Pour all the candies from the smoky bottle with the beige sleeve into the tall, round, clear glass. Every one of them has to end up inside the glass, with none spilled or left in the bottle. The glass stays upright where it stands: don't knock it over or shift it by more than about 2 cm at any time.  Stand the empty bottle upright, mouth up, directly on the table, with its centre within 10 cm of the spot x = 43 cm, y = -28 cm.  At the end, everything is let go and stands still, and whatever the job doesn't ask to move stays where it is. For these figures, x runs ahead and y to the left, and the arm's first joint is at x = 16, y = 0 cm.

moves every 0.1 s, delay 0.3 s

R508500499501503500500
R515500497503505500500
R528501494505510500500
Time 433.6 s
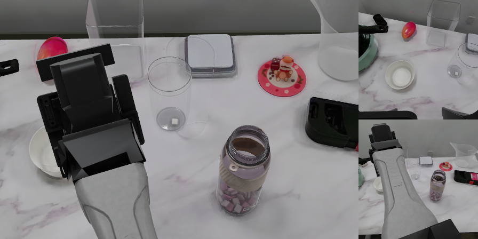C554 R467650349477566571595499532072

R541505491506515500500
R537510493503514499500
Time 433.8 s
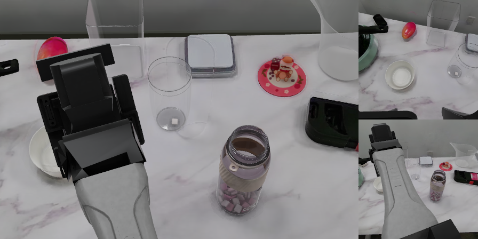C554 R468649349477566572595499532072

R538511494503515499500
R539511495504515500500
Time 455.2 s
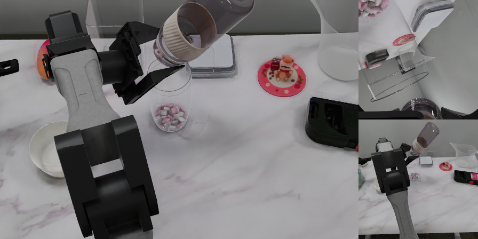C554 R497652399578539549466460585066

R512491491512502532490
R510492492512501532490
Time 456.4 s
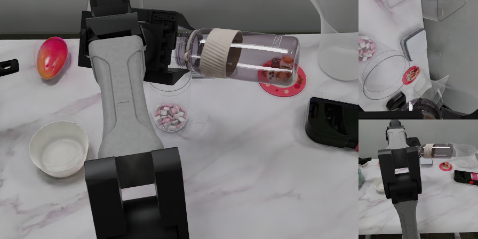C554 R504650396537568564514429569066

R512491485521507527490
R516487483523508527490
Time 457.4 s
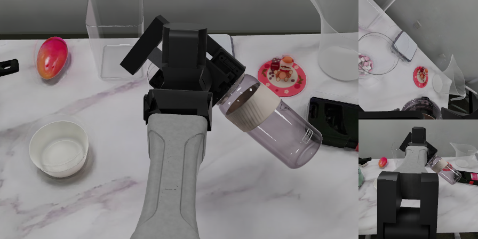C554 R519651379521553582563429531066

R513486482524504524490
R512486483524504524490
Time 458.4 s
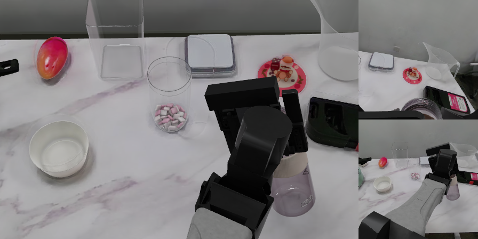C554 R537653361526524594592466483066

R496491497521502517490
R496493498518501513490
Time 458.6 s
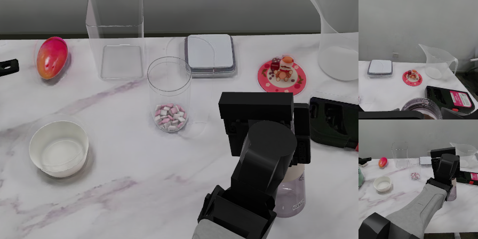C554 R538654360528519594594476476066

R495494499515500509490
R496495499511499506490
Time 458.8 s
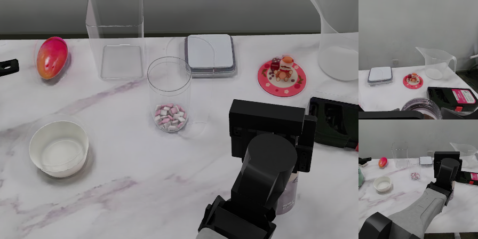C554 R539655359531513594595487471066

R497499499508498504490
R498502499506498503490
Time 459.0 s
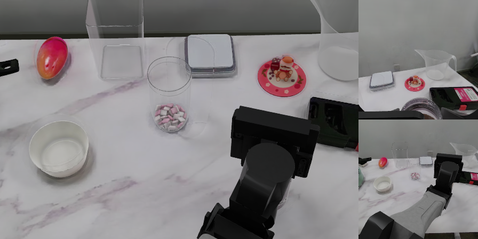C554 R539655359531509595595494469066

R497506498505498503490
R496507498504498503490
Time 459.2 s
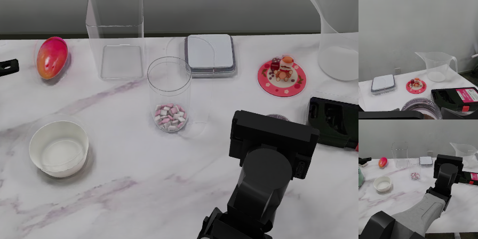C554 R538655359531506595595497469066

R496503498504498503490
R496503498503498503490
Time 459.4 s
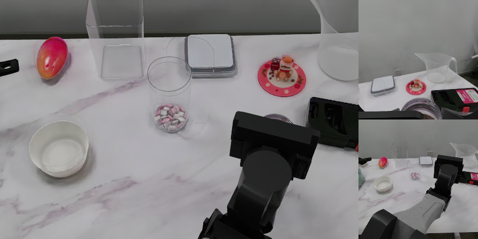C554 R539655359532505595595497468066

R496503498503498503490
R496503498503498503490
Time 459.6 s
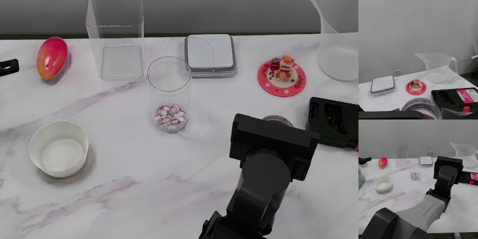C554 R539656359532504595595497468066

R496503498503498503490
R496503498502498503490
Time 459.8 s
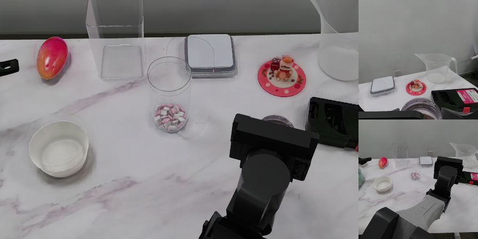C554 R539656359532503595595497468066

R496503497502498503490
R496503497502498503490
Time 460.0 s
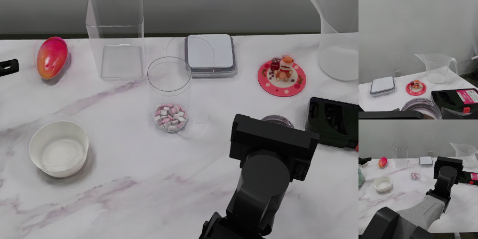C554 R539656359532503595595497468066

R496503498502498504490
R496503498502498504490
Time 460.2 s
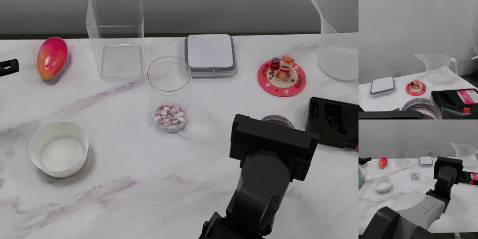C554 R539656359532503595595497468066

R496503498502498503490
R496503497502498503490
R496503497502498503490
R496503497502498503490
R496503497502498503490
R496503497502498503490
R497503498502498503490
R497503498501498503490
R496503499500498502490
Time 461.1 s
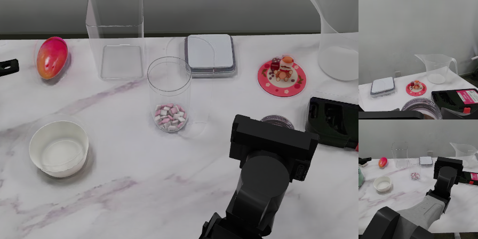C554 R539656359532502595595498468066

R496503500499497502490
R496503500499498501490
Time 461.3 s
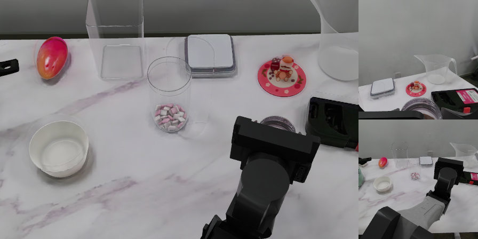C554 R539656359533501595595499467066

R496503500
R496503500
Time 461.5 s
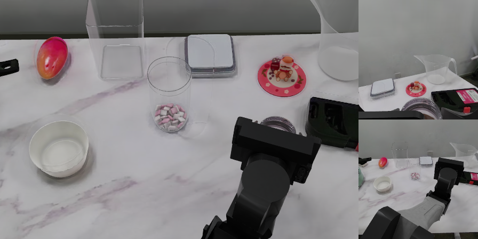C554 R539656359532501595595500468066

R496503500
R496503500
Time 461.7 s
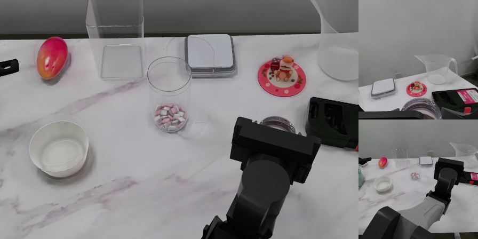C554 R539656359532501595595500468066

R497503500499498501514
R497503500499498501509
R496503500499498501509
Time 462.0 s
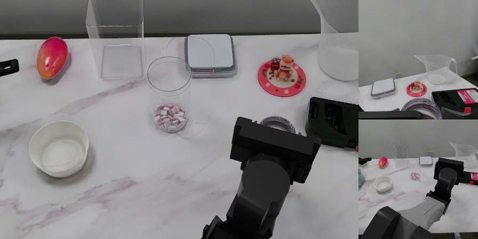C554 R539656359532501595595500468066

R497503500
R497503500
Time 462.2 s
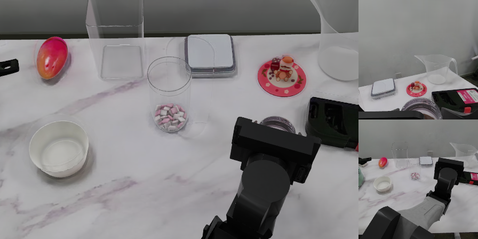C554 R539656359532501595595500468068

R497503500
R497503500
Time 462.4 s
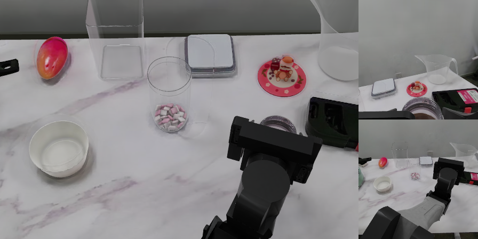C554 R539656359532501595595500468074

R495499491
R492496482
R490493473
R490494471
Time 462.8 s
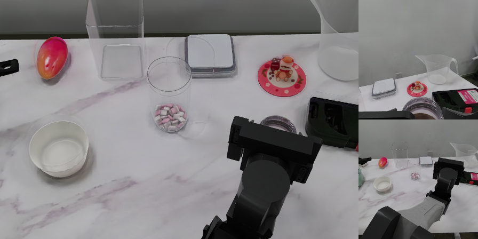C554 R538656359531501595595500469074

R491500475497499503500
R492508479495499504500
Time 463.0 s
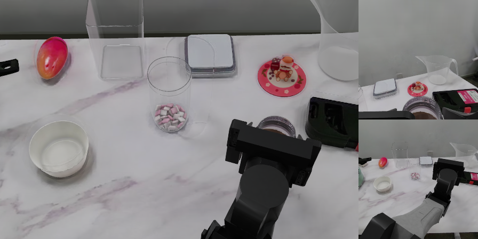C554 R537654356531499595595500469074

R494514485493499505500
R494515487493499505500
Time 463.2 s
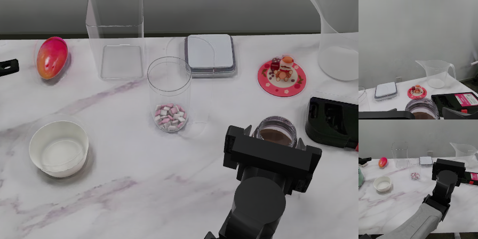C554 R536649351531495595595499469074

R495513489494499504500
R496511489495499503500
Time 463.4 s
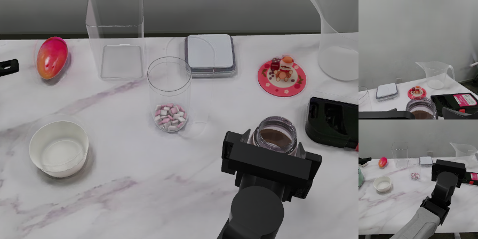C554 R535648348531495595595499469074

R496509490496500503500
R496509490496500503500
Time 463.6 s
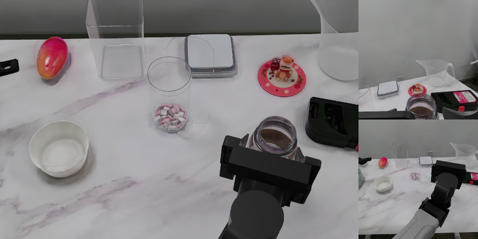C554 R534648347531497595595499469074

R496509490496500503500
R497509492496500503500
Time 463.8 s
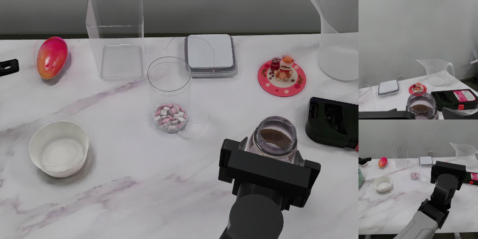C554 R534648345531497595595499469074

R498511495495500503500
R499512498495499503500
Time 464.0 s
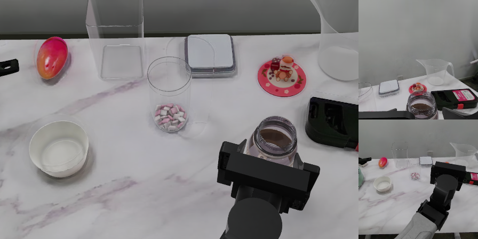C554 R533648344531497595595499469074

R499511498496499503500
R500509498497500502500
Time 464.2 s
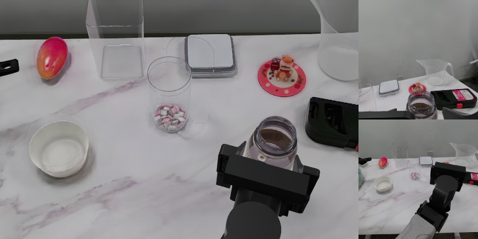C554 R533647343531497595595499469074

R500508499497500502500
R500508499497500502500
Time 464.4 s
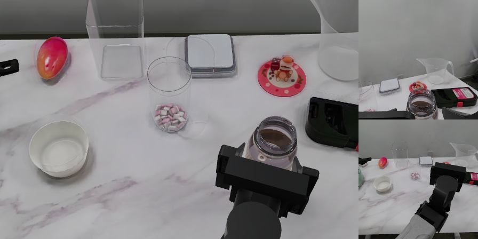C554 R533648343531498595595500469074

R500508499497500502500
R500508499497500502500
